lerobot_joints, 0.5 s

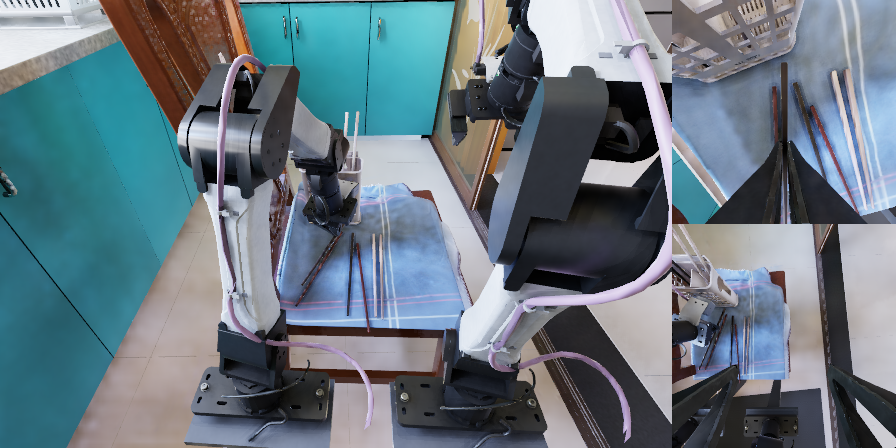R joints -12 74 92 -79 -6 -11, 279 -191 323, 49 0 -87, 1 -100 1, 90. L joints -12 104 64 -35 2 7, 361 62 64, 24 -9 -97, -33 -94 1, 5. Camera -240 1 556, 78 8 -62, 7 -100 -4
{"right_j1.pos": -12.1, "right_j2.pos": 74.5, "right_j3.pos": 91.7, "right_j4.pos": -78.6, "right_j5.pos": -5.8, "right_j6.pos": -11.1, "right_grip.pos": 100, "left_j1.pos": -12.4, "left_j2.pos": 103.7, "left_j3.pos": 63.9, "left_j4.pos": -35.4, "left_j5.pos": 2.0, "left_j6.pos": 6.6, "left_grip.pos": 5}

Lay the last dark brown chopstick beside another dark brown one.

{"right_j1.pos": -12.1, "right_j2.pos": 74.5, "right_j3.pos": 91.7, "right_j4.pos": -78.6, "right_j5.pos": -5.8, "right_j6.pos": -11.1, "right_grip.pos": 100, "left_j1.pos": -19.9, "left_j2.pos": 102.3, "left_j3.pos": 57.9, "left_j4.pos": -31.4, "left_j5.pos": -4.6, "left_j6.pos": -17.9, "left_grip.pos": 0}
